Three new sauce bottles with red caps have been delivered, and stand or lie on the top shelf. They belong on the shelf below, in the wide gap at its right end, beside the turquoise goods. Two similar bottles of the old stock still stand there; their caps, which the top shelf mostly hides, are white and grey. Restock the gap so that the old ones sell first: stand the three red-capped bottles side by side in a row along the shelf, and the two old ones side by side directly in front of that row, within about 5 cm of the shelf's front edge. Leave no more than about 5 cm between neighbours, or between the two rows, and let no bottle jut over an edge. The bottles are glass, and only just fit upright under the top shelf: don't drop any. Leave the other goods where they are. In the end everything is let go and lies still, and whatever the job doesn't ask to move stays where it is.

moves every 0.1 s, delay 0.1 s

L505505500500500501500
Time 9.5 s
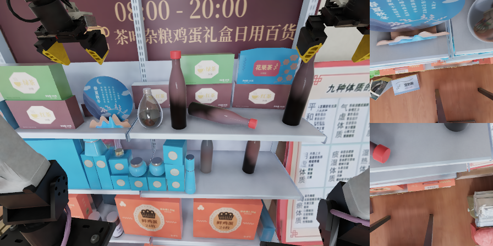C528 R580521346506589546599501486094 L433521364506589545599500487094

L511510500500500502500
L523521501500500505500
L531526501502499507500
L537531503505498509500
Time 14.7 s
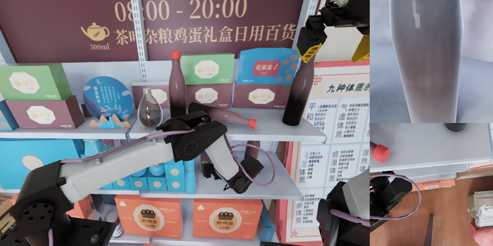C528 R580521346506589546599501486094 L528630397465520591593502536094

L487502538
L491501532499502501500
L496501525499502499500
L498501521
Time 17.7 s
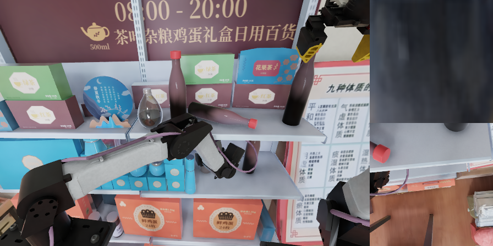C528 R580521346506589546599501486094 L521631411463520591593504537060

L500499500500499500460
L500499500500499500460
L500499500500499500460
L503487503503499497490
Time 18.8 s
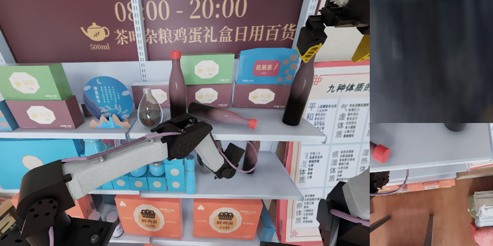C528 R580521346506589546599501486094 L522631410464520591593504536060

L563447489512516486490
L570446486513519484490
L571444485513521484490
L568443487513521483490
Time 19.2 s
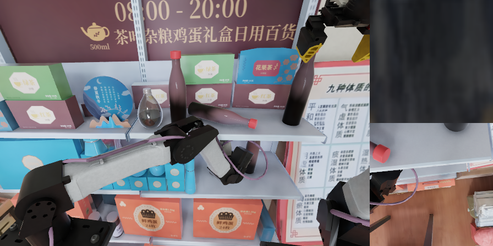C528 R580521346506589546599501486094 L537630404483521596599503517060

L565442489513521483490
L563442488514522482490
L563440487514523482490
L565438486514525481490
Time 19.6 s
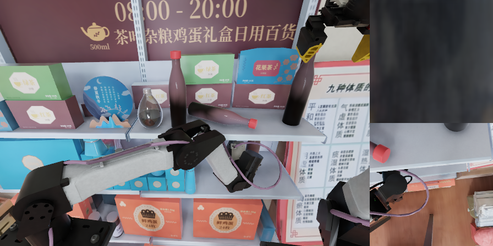C528 R580521346506589546599501486094 L552629398505521598600503494060

L567433485515526480490
L569427485515527478490
L569422486516527477490
L569418486516528476490
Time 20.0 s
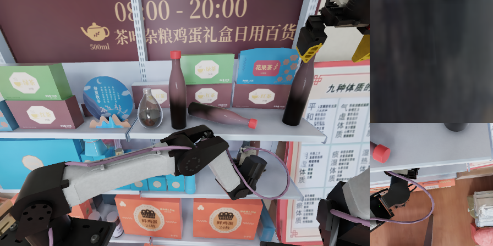C528 R580521346506589546599501486094 L564631392529523593595504469060

L567418486516527476490
L565417486515527476490
L560415487515525476490
L555413487515523476490
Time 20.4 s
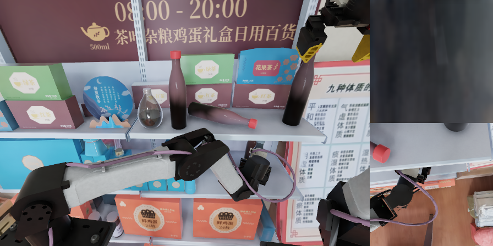C528 R580521346506589546599501486094 L577631387550524583585502448060

L548413490515519476490
L543412493515515475490
L535416496514511476490
L529419499513507477490
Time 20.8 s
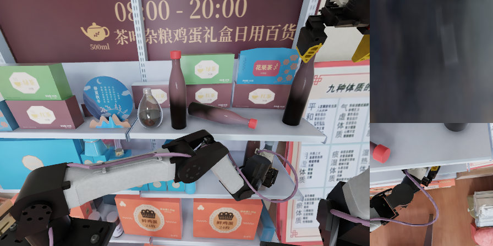C528 R580521346506589546599501486094 L583631384562524575577502436060

L522439499510505482490
L517458499508504487490
L511481497505503492490
L505503495502502498490
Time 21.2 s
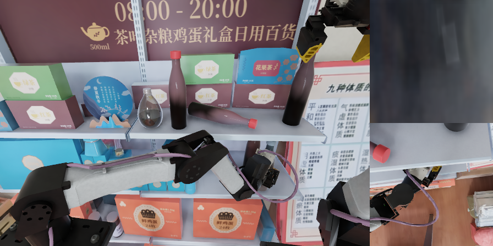C528 R580521346506589546599501486094 L583631384562524574576502435060

L505502495502503498490
L505501494502503498490
L504501494501503498490
L504501494501503498490
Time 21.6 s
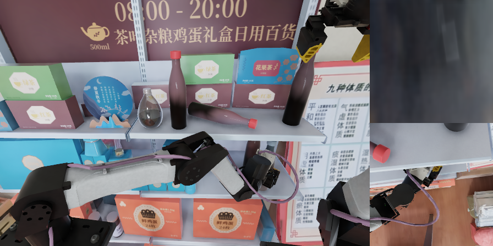C528 R580521346506589546599501486094 L583631384562523575576502435060

L504501494501503498490
L504501494501503498490
L504501495501502498490
L503501496
L503500497
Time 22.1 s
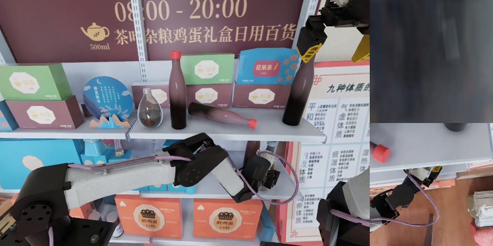C528 R580521346506589546599501486094 L584631384563521575576503435060

L502501497
L502500497
L502501497
L502500497
L502500497
L502500497
L502501497
L502500497
L502501497
L502501497
L501500498
L501500498
L501501498
L501501498
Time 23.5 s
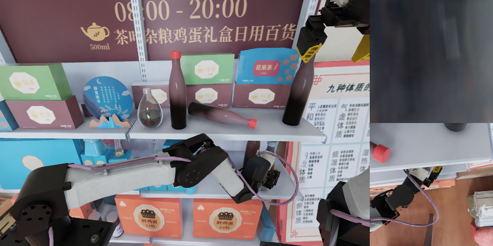C528 R580521346506589546599501486094 L584631384563521575576502435060

hold
hold
hold
hold
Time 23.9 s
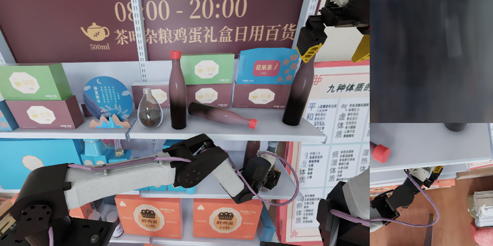C528 R580521346506589546599501486094 L584631383564521574575502434060

hold
L496497508502498501490
L492493514504495501490
L491493512503495501536
L489493510503495501536
L485493505503495501530
L483486502505495500500
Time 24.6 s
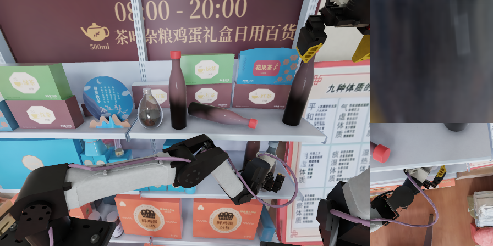C528 R580521346506589546599501486094 L582637381564525573575503434094

L482474497506495497500
L485457494507495493500
L486436492507491489500
L486424491507487488500
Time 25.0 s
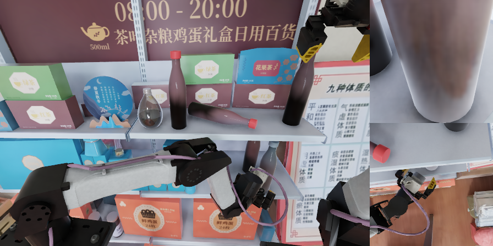C528 R580521346506589546599501486094 L571646370563535570573506432094

L482415494505479488500
L478412498503473490500
L472412505502467492500
L466415509501464494500
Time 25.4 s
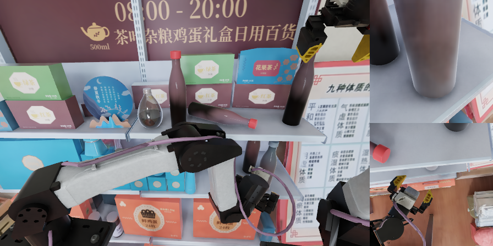C528 R580521346506589546599501486094 L566631360555535576581502441094

L460422513502464497500
L453429514502464501500
L450435514503466503500
L447437513503468504500
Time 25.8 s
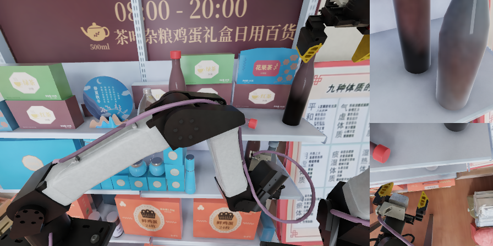C528 R580521346506589546599501486094 L559613358534537586593498464094

L447437511504471504500
L446437509505472505500
L447436509507474505500
L446437508508476505500
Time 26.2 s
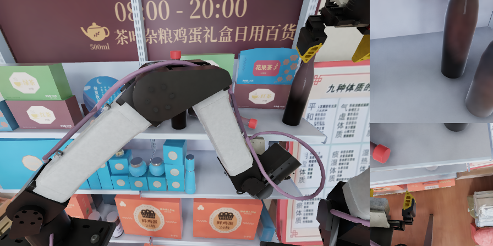C528 R580521346506589546599501486094 L548599358515540590599498484094

L444437510508477506500
L443436512509477506500
L444435515509477505500
L445432518510478505500
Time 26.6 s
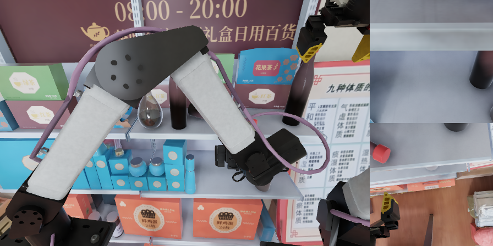C528 R580521346506589546599501486094 L537588357499541591600500501094

L447428521511478503500
L445426524512478503500
L445425525513479503500
L445426523513480504500
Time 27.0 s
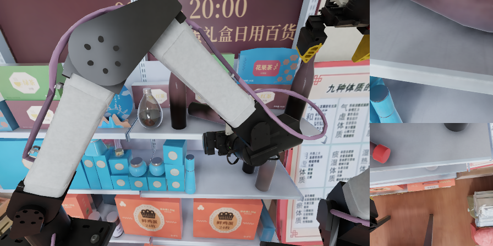C528 R580521346506589546599501486094 L526575360484540590598498519094

L449430521512483505500
L452434519512485505500
L459441516511488505500
L466446514511491506500
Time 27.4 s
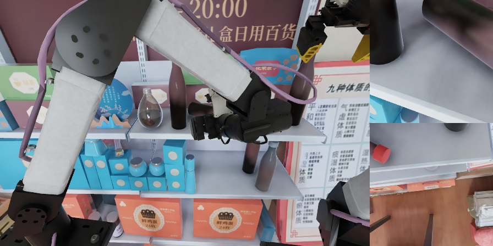C528 R580521346506589546599501486094 L516565363471538588594496533094

L475454511511494506500
L480459510510497506500
L483461510510498505500
L486462511510498505500
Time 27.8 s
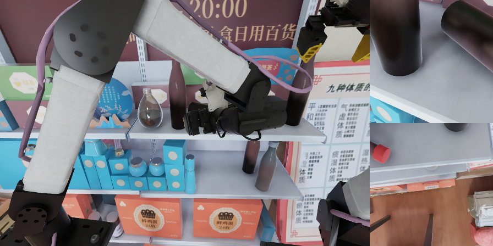C528 R580521346506589546599501486094 L513563363467538587593497537094

L486463511510498505500
L486463511510499505500
L489467510509499504500
L492474507508500504500
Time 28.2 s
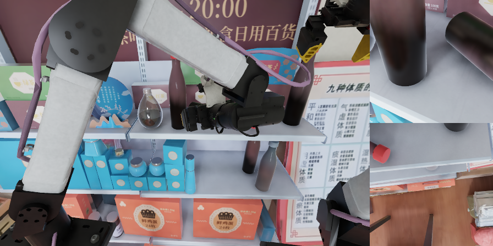C528 R580521346506589546599501486094 L511557365465534587592495538094

L496486504505501505500
L499496502503501504500
hold
L501502500
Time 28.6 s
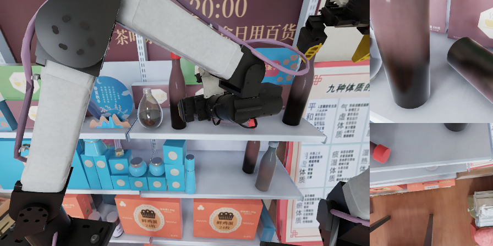C528 R580521346506589546599501486094 L510553366465529589593497537094

L501503500
L501504500
L501504500
L501504500
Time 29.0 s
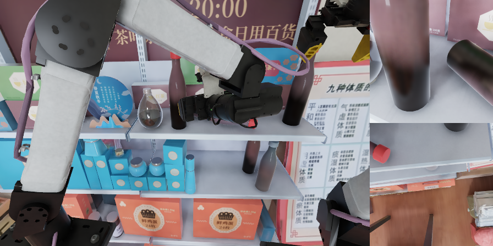C528 R580521346506589546599501486094 L510552366465528589593497537094

L500504500
L500504499
L499504499
L500503500
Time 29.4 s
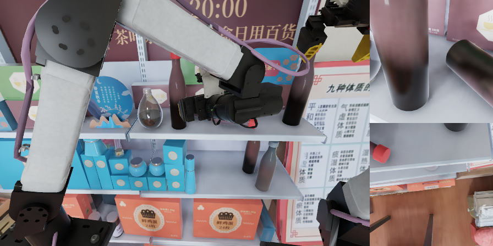C528 R580521346506589546599501486094 L510553366465528589593497537094

L500503500
L500502500
L500502500
L500502500
hold
L493501506501497502500
L486501512502494504500
L474502527503490506500
L467503539504488507500
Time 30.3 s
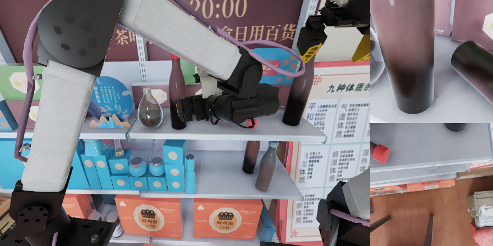C528 R580521346506589546599501486094 L506554369460528587591499542094

L473500540504491505500
L482499535504495503500
L492497525503500502500
L497492521504502500500
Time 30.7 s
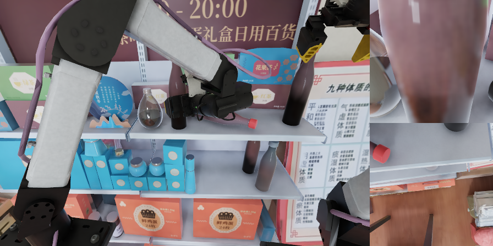C528 R580521346506589546599501486094 L496558381450525583586505551094

L497485519504502498500
L495480520505501497500
L494481519505500497500
L494485516504500497500
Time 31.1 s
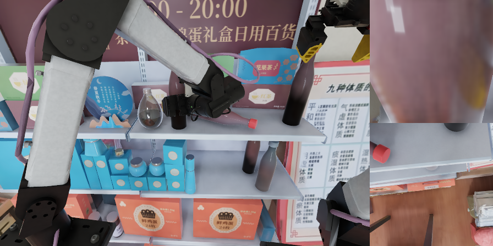C528 R580521346506589546599501486094 L493557386450524583586506550094

L495488512503500497500
L495489508503500497500
L498488505503500496500
L500488503503500496500
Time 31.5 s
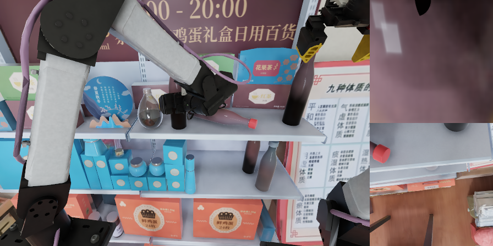C528 R580521346506589546599501486094 L490558389449523583586508550094

L502488502503500495480
L502488502503500495480
L502488502503500495489
L502488502503500495500
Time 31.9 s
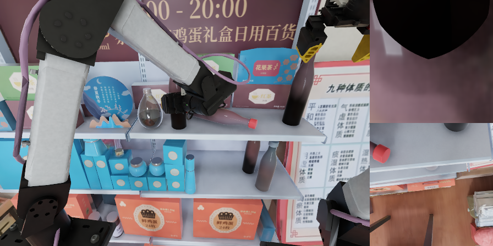C528 R580521346506589546599501486094 L490557389449523583586508550075

L502489501503500496500
L502491501502500497500
L502495501501500498460
L502497501501500499460
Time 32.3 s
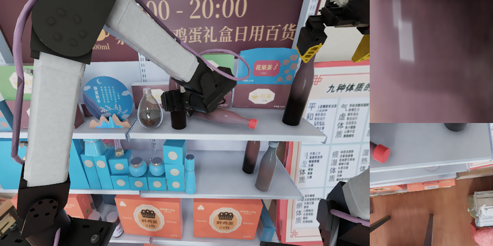C528 R580521346506589546599501486094 L490555389450523584586504550060

L500498501500500500460
L501498501500500500460
L501498501500500500460
L497472500511495499490
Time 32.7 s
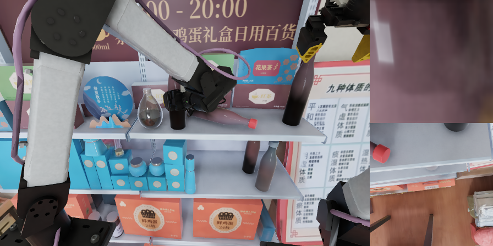C528 R580521346506589546599501486094 L490555389450523584586504550060

L493446499522490498490
L493447499522491498490
L494450499521491499490
L493457498518492499490
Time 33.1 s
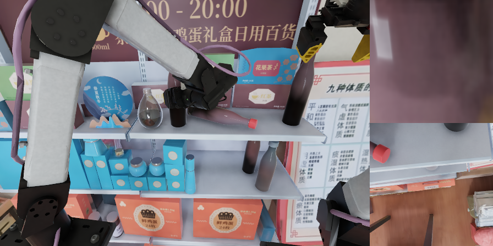C528 R580521346506589546599501486094 L491552390449520584586500552060

L493461497516492500490
L493462497516493499490
L494462497516493499490
L493466497514493500490
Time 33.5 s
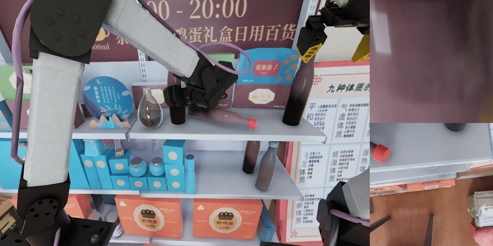C528 R580521346506589546599501486094 L491549390448518584585498553060

L492471497512494501490
L493479497509495502490
L494487497506496503490
L494495497504496504490
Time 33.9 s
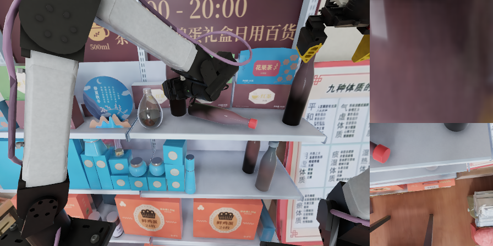C528 R580521346506589546599501486094 L490542390446512583583490555060

L495500497502497505490
L496500498502497505490
L496500498502497505490
L499499492500500505490
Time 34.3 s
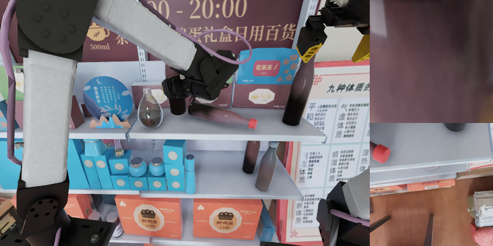C528 R580521346506589546599501486094 L490542390446512583583491555060

L502498485497504505490
L508496471493510509490
L511493459490515511490
L518496447486522512490
L522504440483526512490
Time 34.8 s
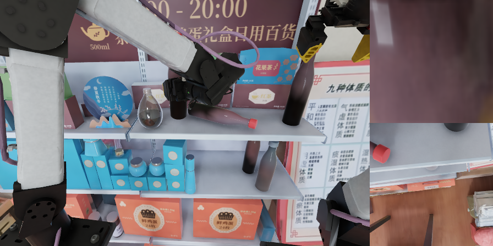C528 R580521346506589546599501486094 L494540379456512589590502544060

L527531443482527512490
L530556449481527511490
L531580465483521509490
L533591478486516504490
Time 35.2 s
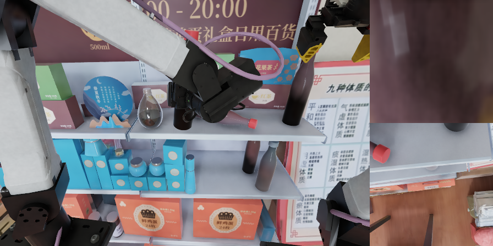C528 R580521346506589546599501486094 L500546360476514596596517522060

L536592489490511498490
L535593493492508495490
L533589495494507492490
L532584496495507490490
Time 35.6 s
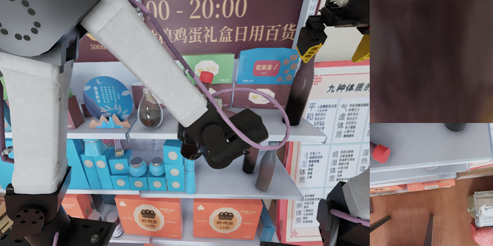C528 R580521346506589546599501486094 L508570358480514597596521517060

L530581497497506488490
L527579498497505488490
L527577498498505487490
L530573499499505486490
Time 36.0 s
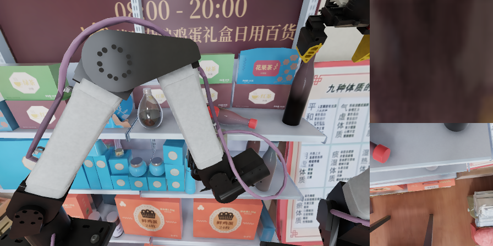C528 R580521346506589546599501486094 L514594358483514598598515515060

L530565499499506485490
L527561499499506485490
L522552499499506487490
L520546500498506489490
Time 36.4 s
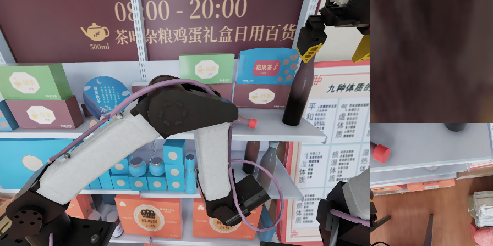C528 R580521346506589546599501486094 L521611358486512598599503514060

L517537499497506491490
L514531499497506493490
L511524498496507495490
L508520498495507497490
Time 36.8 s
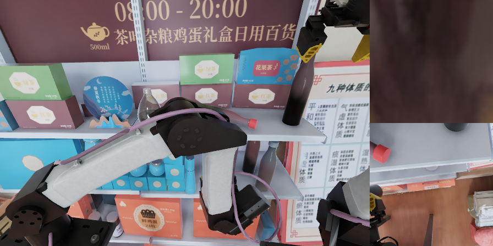C528 R580521346506589546599501486094 L524617358487509599599495514060

L506518497494507499490
L506518497494507499490
L506519497494507500490
L506519497494507500490
